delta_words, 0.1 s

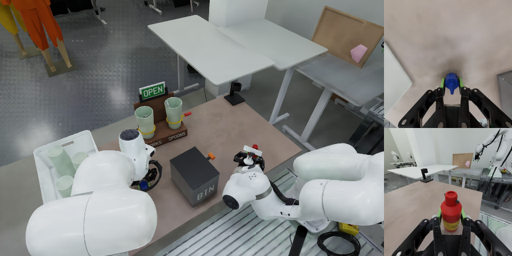R 301 900 699, 45 27 85, 89 0 -46, 47. L -213 959 565, 0 100 0, 95 0 30, 36. Camera 982, 1 72 70, 100 -1 0

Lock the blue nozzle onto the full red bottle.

R right 0 tipaway 0 close 40 L right 0 tipaway 0 close 36
